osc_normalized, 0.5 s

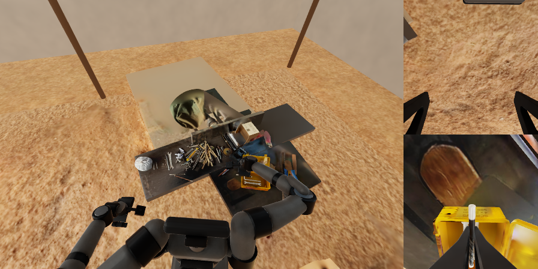R 416 -239 79, -2 0 -100, 100 -7 -2, 5. L 125 370 140, 1 0 -100, -100 0 -1, 89. Camera -117 -14 1102, 64 3 -77, 6 -100 1

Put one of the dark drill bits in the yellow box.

[-0.106, -0.363, -0.072, 0.007, -0.004, -0.019, 1.00, 0.000, 0.000, 0.000, 0.000, 0.000, 0.000, -0.98]
